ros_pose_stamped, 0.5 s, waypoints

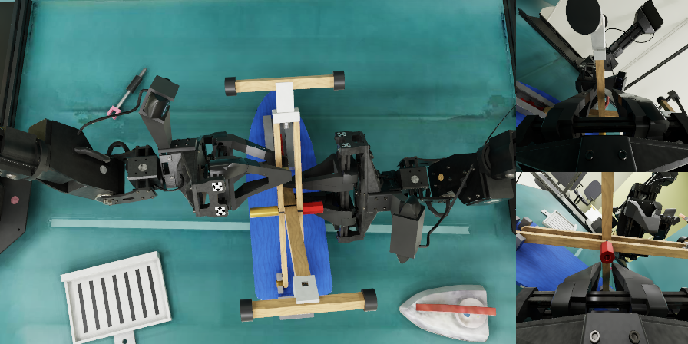R -3 -32 126, -7 100 0, 68 5 73, 11. L 12 -10 197, 8 -100 1, -65 -5 76, 28. Camera -164 5 799, 27 1 -96, 0 -100 -1
right_pose: {position: {x: -0.0033, y: -0.0323, z: 0.1258}, orientation: {x: -0.235, y: -0.669, z: -0.646, w: 0.283}}
right_gripper: {position: 0.0113}
left_pose: {position: {x: 0.0118, y: -0.0104, z: 0.1971}, orientation: {x: 0.669, y: -0.216, z: 0.275, w: 0.656}}
left_gripper: {position: 0.0284}

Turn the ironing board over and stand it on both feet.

right_pose: {position: {x: -0.0037, y: -0.0326, z: 0.1259}, orientation: {x: -0.231, y: -0.670, z: -0.648, w: 0.279}}
right_gripper: {position: 0.0000}
left_pose: {position: {x: 0.0112, y: -0.0098, z: 0.1923}, orientation: {x: 0.673, y: -0.220, z: 0.273, w: 0.651}}
left_gripper: {position: 0.0317}
